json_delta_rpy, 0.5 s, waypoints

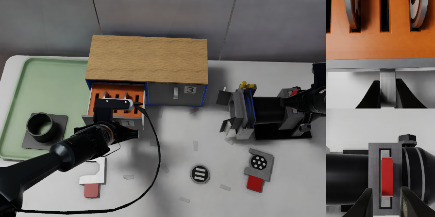R 404 -363 187, 49 3 -87, 8 -100 0, 24. L 334 147 115, 51 -2 -86, -2 -100 1, 12. Camera -17 -7 956, 44 1 -90, 3 -100 0

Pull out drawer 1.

{"right": {"grip": 0.25}, "left": {"position": {"x": -25.8, "y": 1.1, "z": -1.9}, "rotation": {"roll": 0.2, "pitch": 0.9, "yaw": 0.2}, "grip": 0.00}}
